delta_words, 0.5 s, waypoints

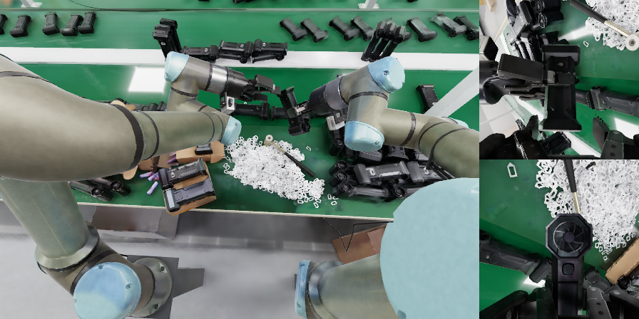R 152 608 463, -49 81 32, -79 -26 -55, 31. L 83 554 492, 87 48 11, -49 81 31, 66. Camera 766, -3 90 43, 100 3 0

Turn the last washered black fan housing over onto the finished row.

R up 1 tipaway 0 close 31 L right 59 down 28 away 3 cw 1
